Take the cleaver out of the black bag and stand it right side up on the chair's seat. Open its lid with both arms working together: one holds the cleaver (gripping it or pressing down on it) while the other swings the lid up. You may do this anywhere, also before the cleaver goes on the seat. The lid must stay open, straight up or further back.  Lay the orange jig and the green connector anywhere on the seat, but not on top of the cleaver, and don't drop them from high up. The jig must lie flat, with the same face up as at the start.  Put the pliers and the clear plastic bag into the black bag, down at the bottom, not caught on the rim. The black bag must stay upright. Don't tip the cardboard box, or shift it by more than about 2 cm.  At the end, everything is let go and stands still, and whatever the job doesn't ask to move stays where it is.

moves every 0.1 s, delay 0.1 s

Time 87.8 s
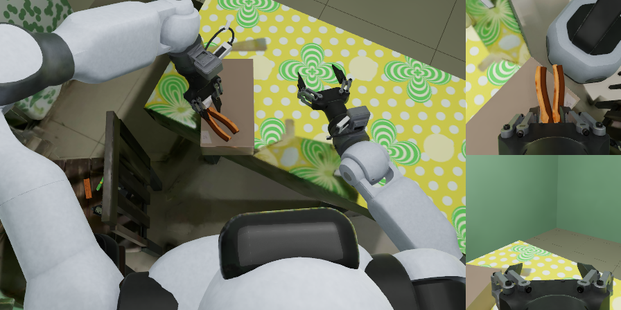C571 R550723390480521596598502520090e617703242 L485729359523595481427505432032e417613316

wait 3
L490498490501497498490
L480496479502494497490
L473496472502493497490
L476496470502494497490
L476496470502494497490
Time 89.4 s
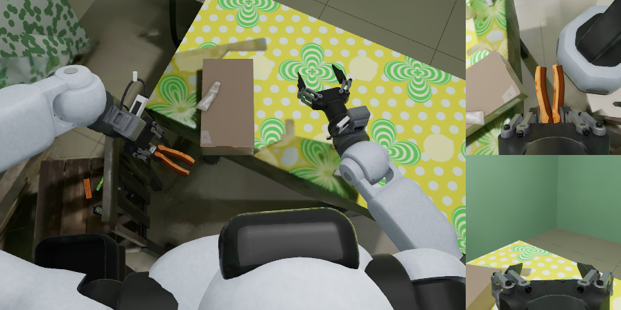C571 R550723390480521596598502520090e617703242 L455723330539592500450521416032e377616271

L479496471501494497490e481535437
L481495473501494497490
L480496474501495498490
L480497472501495498490
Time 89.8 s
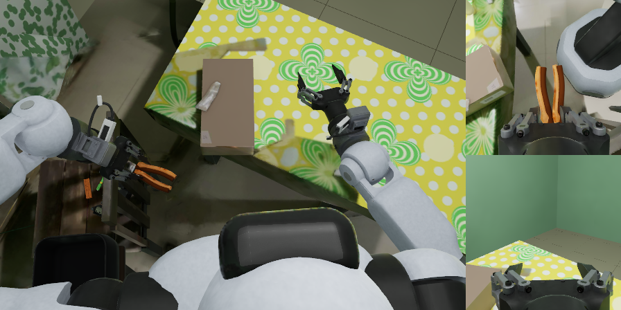C571 R550723390480521596598502520090e617703242 L444722319541591505458524413032e369630245

L481497472501495498490
L482496473500496498490
L482496474500496499490e515529452
L481497475500496500490e516517457
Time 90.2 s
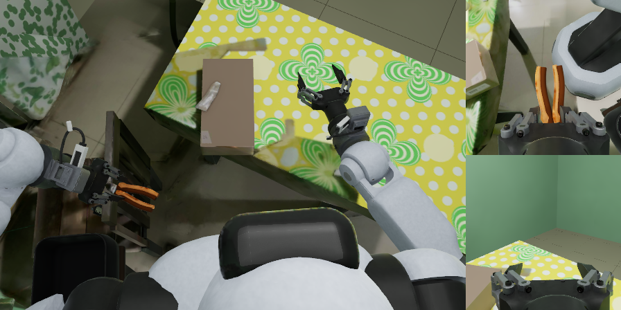C571 R550723390480521596598502520090e617703242 L435721307542590507464524410032e372648221

L479499471498498501490
L479500470498498501490
L480500471498497501490
L481501471497498501490e513483470
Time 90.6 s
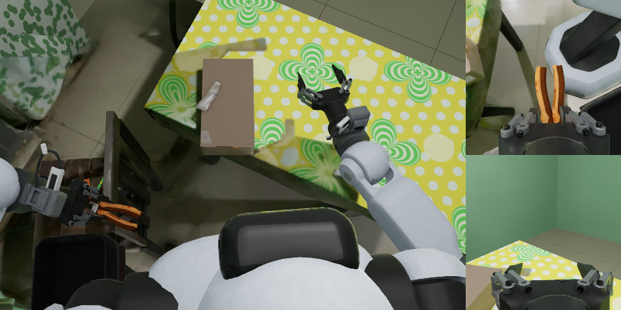C571 R550723390480521596598502520090e617703242 L426721295541591507467521408032e378654205

L480501471497499502490e509472474
L479501468496499503490
L480501468496498502490
L481501469497498502490e514476477
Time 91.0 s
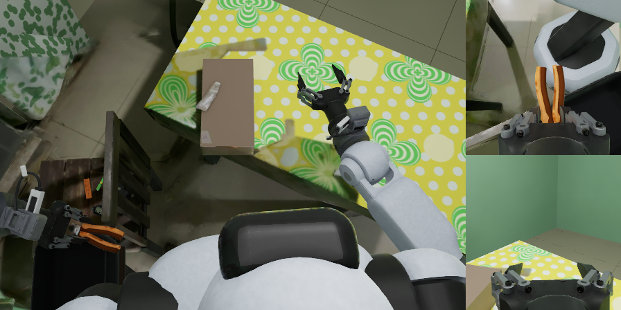C571 R550723390480521596598502520090e617703242 L417721284538592503468516407032e384649194

L481501470497499502490e512466479
L480503467495499503490
L480505468496498502490
L480506470496498502490e512469487
